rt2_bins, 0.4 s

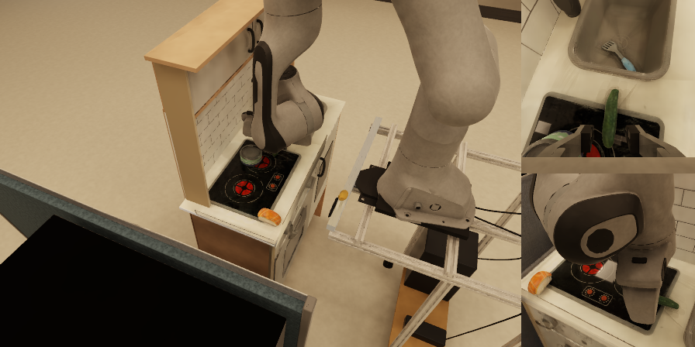R 378 -85 106, 9 -17 -98, -97 -22 -5, 36. Camera 96 663 825, 28 -63 -73, -91 -41 0

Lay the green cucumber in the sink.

0 129 126 118 128 128 128 127
